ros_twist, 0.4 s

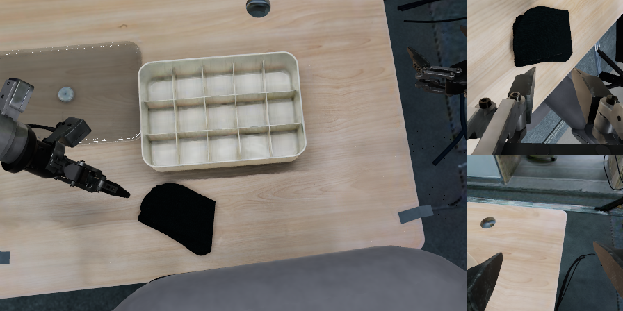R 426 -331 225, 80 21 -57, 27 -96 3, 88. L 258 197 115, -30 -61 -74, -36 -64 68, 35. Camera 109 19 1049, 20 -2 -98, -11 -99 0

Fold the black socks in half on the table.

right_twist: {linear: {x: 0.000, y: 0.000, z: 0.000}, angular: {x: 0.00, y: 0.00, z: 0.00}}
right_gripper: {position: 0.088}
left_twist: {linear: {x: 0.010, y: 0.006, z: 0.005}, angular: {x: 0.01, y: -0.02, z: 0.00}}
left_gripper: {position: 0.036}
